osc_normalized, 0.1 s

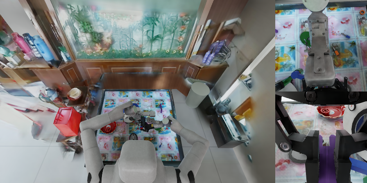R 421 -26 79, -2 87 -49, 100 2 0, 16. L 414 -56 198, -1 -49 -87, -100 1 0, 11. Camera -72 14 1237, 64 0 -77, 2 -100 1

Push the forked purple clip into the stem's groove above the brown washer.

[0.000, 0.000, 0.000, 0.000, 0.000, 0.000, 1.00, 0.008, -0.016, -0.025, 0.000, 0.000, 0.000, 1.00]
